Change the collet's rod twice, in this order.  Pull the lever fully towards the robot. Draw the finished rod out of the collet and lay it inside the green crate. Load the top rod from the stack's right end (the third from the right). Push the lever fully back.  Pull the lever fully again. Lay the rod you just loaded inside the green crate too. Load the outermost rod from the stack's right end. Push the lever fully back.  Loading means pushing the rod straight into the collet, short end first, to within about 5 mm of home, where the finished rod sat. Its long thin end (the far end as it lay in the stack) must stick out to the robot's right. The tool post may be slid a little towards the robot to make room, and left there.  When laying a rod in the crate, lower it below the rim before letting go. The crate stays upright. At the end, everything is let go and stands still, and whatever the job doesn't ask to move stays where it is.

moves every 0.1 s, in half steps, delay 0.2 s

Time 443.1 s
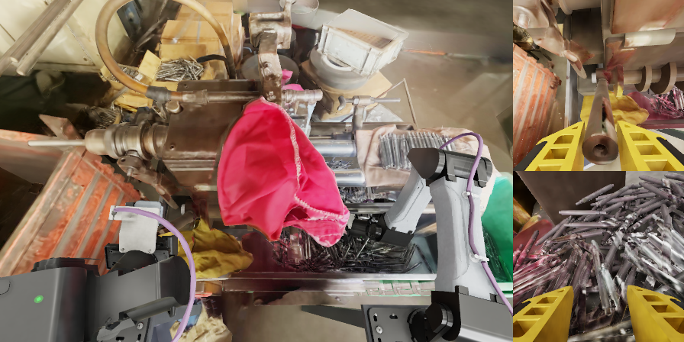C562 R557703309425554538553515583049 L452615279498575566600506496026

R484472500513490508500
R484472500513490508500
R481466506519486506500
R478462514525484507500
R474458517532482506500
R473454521536480506500
R474456519534480506500
R474458515530482505500
R477462511526484505500
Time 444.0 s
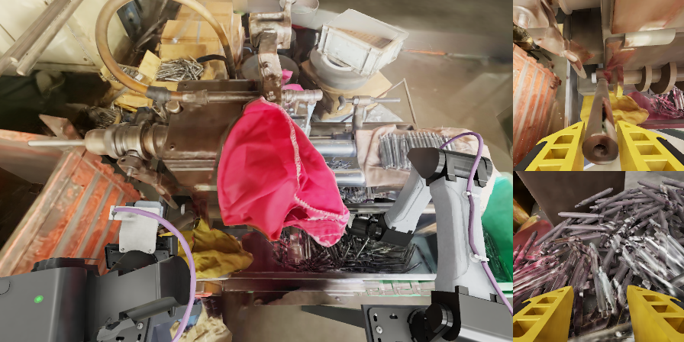C562 R557702310424552540552511585049 L452615279498575566600506496026

R479464510523484507500
R479466508523484507500
R479466506521486506500
R479466508521486506500
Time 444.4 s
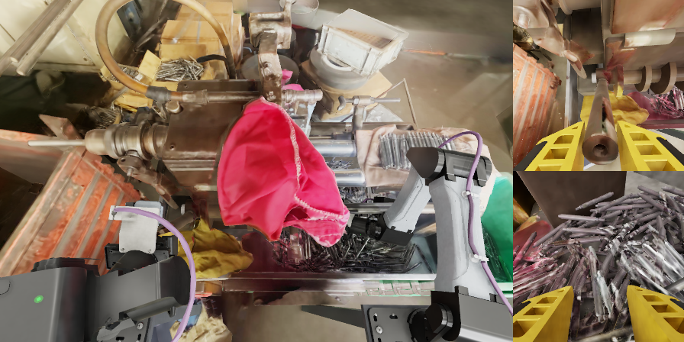C562 R557702311424552540551508586049 L452615279498575566600506496026

R479466508521486506500
R479466506519486506500
R479466506519486506500
R479466506519486506500
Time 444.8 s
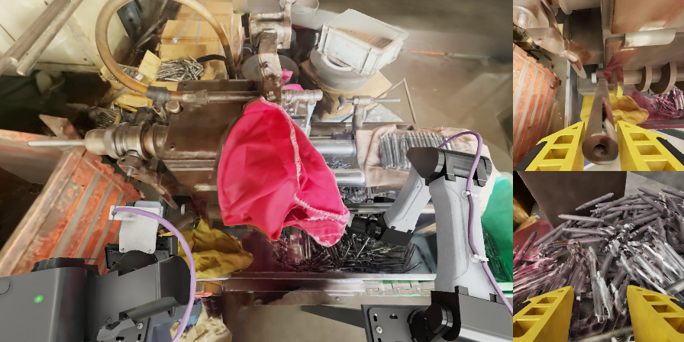C562 R557702311424551540551508586049 L452615279498575566600506496026

R479466506519486506500
R477468504519486508500
R481472504517488506500
R487478507515490506500
R491480507514492504500
R491482507514494504500
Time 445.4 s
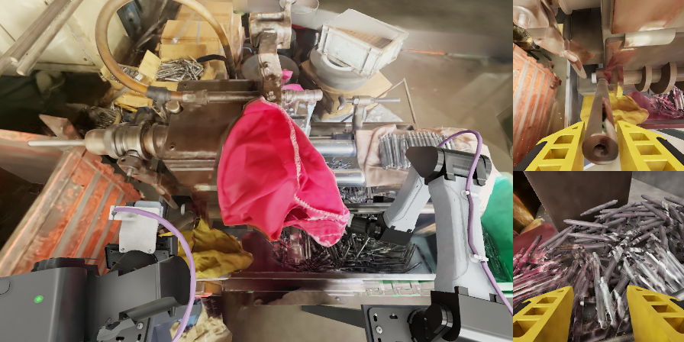C562 R555700311422549539548506588049 L452615279498575566600506496026

R493482507512494501500
R493484507512496501500
R493484507512496501500
R493484507512496501500
R493484507510496501500
R493484509512496501500
R493484507510496501500
R493484507510496501500
R493484507510496501500
R493484507510496501500
R493486505510496503540
R493486505508496503540
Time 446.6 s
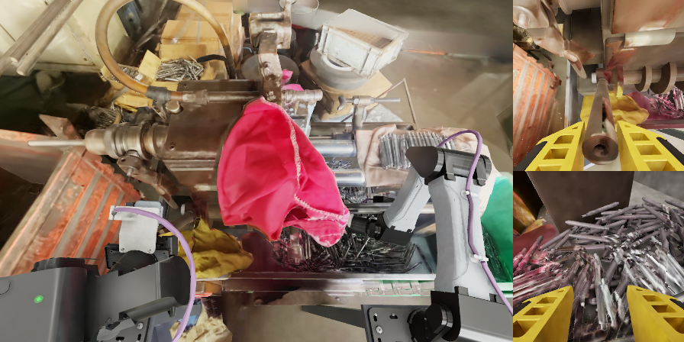C562 R555700311421548539547506588049 L452615279498575566600506496026

R499494508504500496525
R503502512503502490505
R505508513499504488500
R508514515498506484500
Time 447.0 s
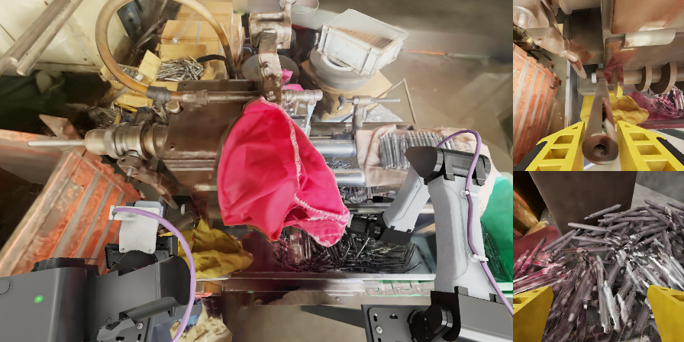C562 R554699310420547538546507589093 L452615279498575566600506496026

R514516518498508484500
R516520518496510481500
R518522518494512481500
R516520518494512481500
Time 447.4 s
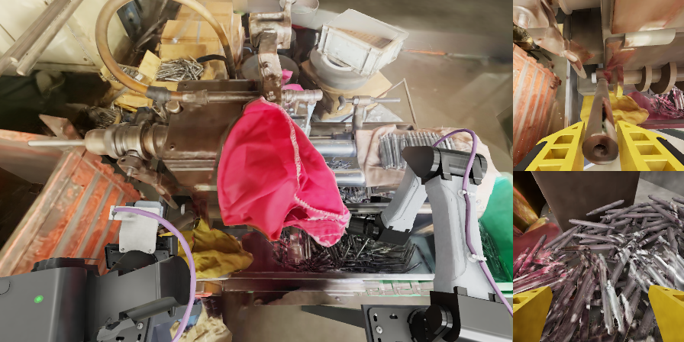C562 R554700310422550537546507588093 L452615279498575566600506496026

R514516518496510485500
R514510518499508488500
R514508518501506490500
R512506517501506490500
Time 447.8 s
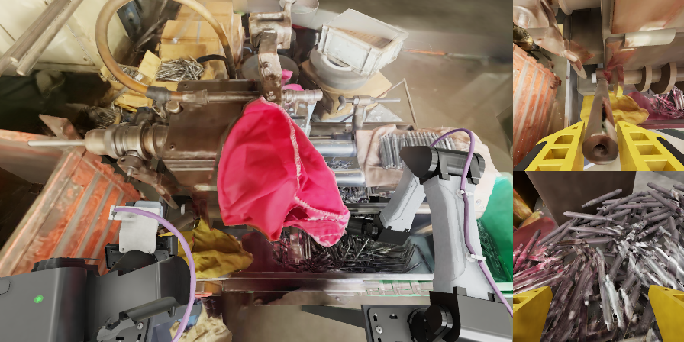C562 R554702310425555537549508587093 L452615279498575566600506496026

R512506517501506490500
R512506517501506490500
R512504517503506492500
R510504517503506492500
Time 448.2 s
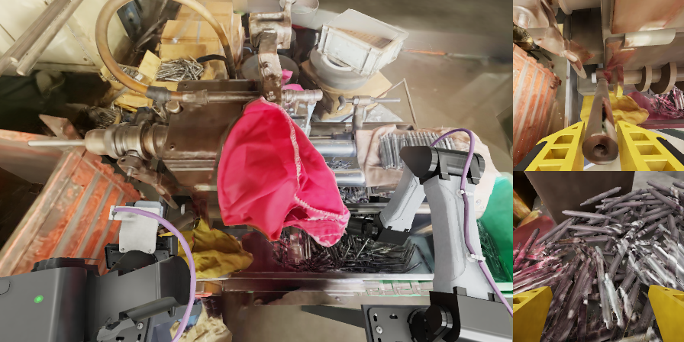C562 R554703310426556537549508587093 L452615279498575566600506496026

R510504517503504492500
R510504517503504492500
R510504517503504492500
R510504517503504492500
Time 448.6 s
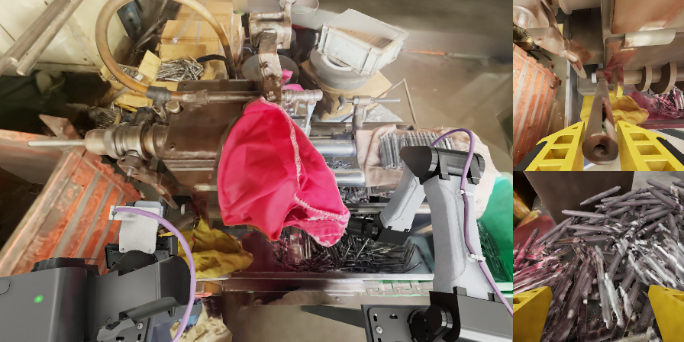C562 R554703310426556537549508587093 L452615279498575566600506496026

R510504517503504492500
R511506513499504492500
R509508507497504492500
R509510505495504491500
R509510505493504491500
R513512506493506491500
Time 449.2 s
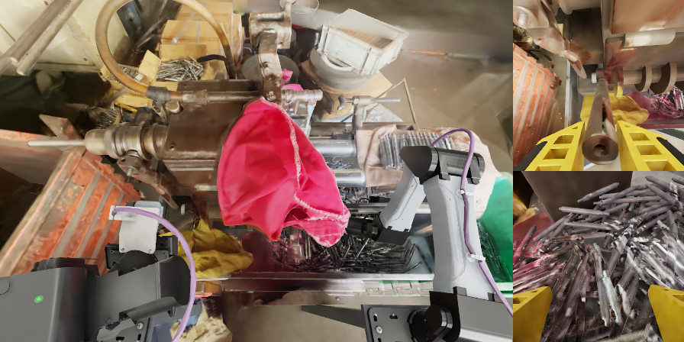C562 R555704310427558537550508586093 L452615279498575566600506496026

R515514506493506489500
R513512506495506491500
R513510506495506491500
R513510506495506491500
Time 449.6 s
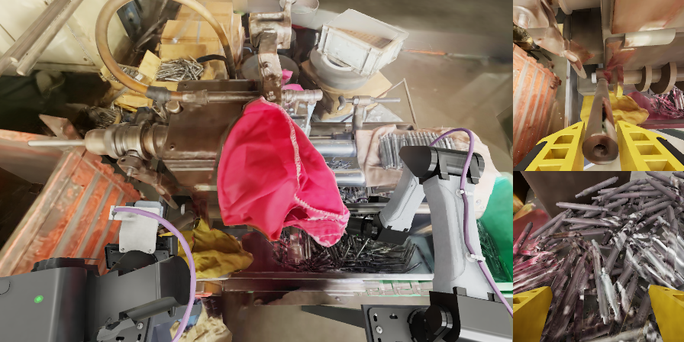C562 R556704310429559537551507586093 L452615279498575566600506496026

R513510506495506491500
R513510506495506491500
R513510506495506491500
R511510505495506493500
R509508505495504493500
R509508505497504494500
R509508505495504493500
R509508505497504494500
R509508505497504494500
R509508505497504494500
R509508505497504494500
R509508505497504494500
R509508505497504494500
R509508505497504494500
R512510503495506493500
R512514501493506491500
R512516499491506491500
R512518497489506491500
R512518497489506491500
R512518497489506491500
R510518497491506491500
R510518497491506491500
R512518497491506491500
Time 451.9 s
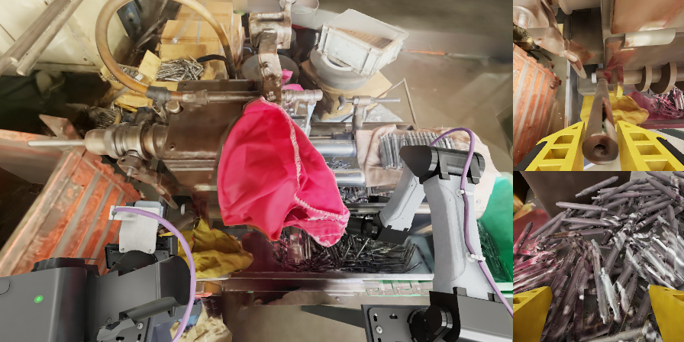C562 R556704310429560537551508586093 L452615279498575566600506496026

R512518497491506491500
R510518497491506491500
R510518497491506491500
R510518497491506491500
R510518497491506491500
R510518497491506491500
R512518497491506491500
R512518497491506491500
R515522494489506489500
R517526492487508487500
R519528490486508484500
R522532486484510482500
R522532486484510482500
R522532486484510482500
R522532486484510482500
R522532486484510482500
R522532486484510482500
R522532486484510482500
R522532486484510482500
R522532486484510482500
R522532486484510482500
R522532486484510482500
R522532486484510482500
R522532486484510482500
R522532486484510482500
R523532489484510482495
R525532489484512482495
R528532487484512482494
R530530487484514484494
R528530485481514486494
R526530483481514486494
